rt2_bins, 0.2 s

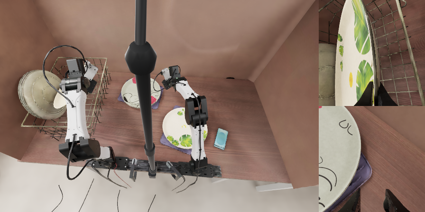R 567 -41 134, 61 33 -72, 60 -78 16, 21. L 326 385 351, 61 38 -69, -6 -85 -52, 4. Camera -180 -30 964, 54 2 -84, 8 -100 2

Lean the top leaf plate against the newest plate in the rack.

0 145 149 116 127 124 130 203 132 146 124 99 133 137 255
